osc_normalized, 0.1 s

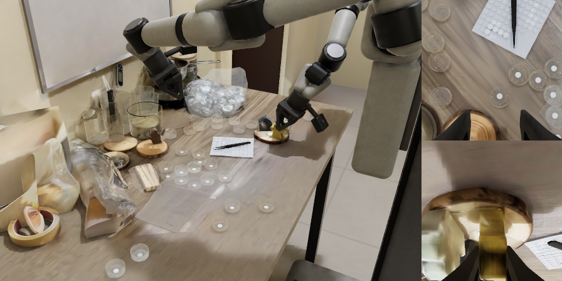R 262 -100 52, 42 -7 -91, 15 99 0, 18. L 503 92 183, -32 -37 -87, -77 64 1, 36. Camera -43 956 611, 40 -77 -49, -89 -46 0

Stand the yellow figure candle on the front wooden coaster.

[-0.003, 0.000, 0.048, -0.004, 0.011, 0.004, 0.79, -0.011, -0.003, -0.007, 0.013, 0.019, -0.009, 0.17]
